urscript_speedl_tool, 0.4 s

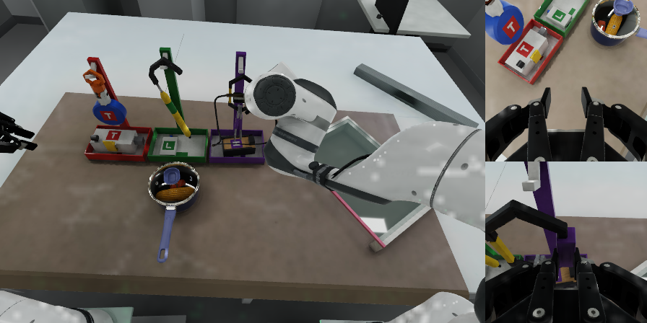R 63 513 588, -2 67 75, 100 2 1, 19. L -538 551 431, 45 85 28, 53 0 -85, 44. Camera 851, 4 82 57, 100 -5 0

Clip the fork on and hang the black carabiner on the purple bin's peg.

speedl(in_tool([0.014, 0.001, 0.020, 0.01, -0.01, -0.01]), a=5) # right
rq_move(255) # right
speedl(in_tool([0.000, 0.000, 0.000, 0.00, 0.00, 0.00]), a=5) # left
rq_move(127) # left
